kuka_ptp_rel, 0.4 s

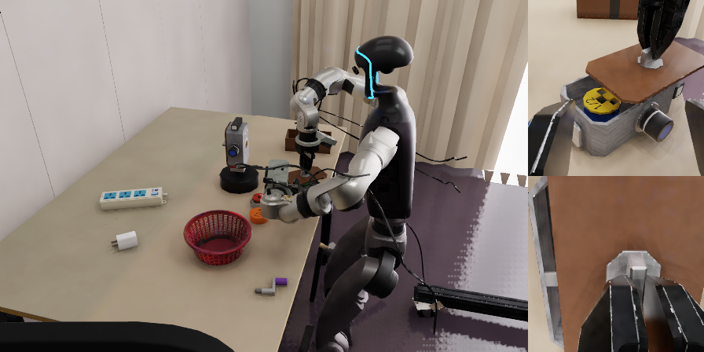R joints -111 -28 94 9 -18 -64 53, 215 14 97, 0 1 -100, -75 66 0, 7. L joints -34 83 -57 8 -81 -28 -74, 229 154 136, 14 -98 -16, -99 -15 5, 53. Camera -97 1120 756, 32 -80 -51, -93 -37 0

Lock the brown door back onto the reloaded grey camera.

R: PTP_REL {A1 0.82, A2 1.25, A3 0.13, A4 -1.08, A5 -0.81, A6 1.64, A7 0.31}
R: GRIP(0.0)
L: GRIP(53.4)
